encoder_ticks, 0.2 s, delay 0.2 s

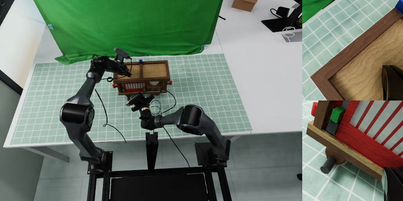R joints 69 125 -67 76 -56 -69, 337 80 90, 92 18 -34, 33 -82 47, 0. L joints -11 99 -83 -23 47 40, 432 148 200, 45 -37 -81, -64 -77 0, 0. Camera -170 45 951, 48 -3 -88, -5 -100 1
2830,3476,1284,2910,1413,1263,0,1923,3172,1103,1781,2581,2499,0

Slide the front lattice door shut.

2814,3488,1270,2895,1423,1262,0,1923,3180,1096,1785,2593,2499,0
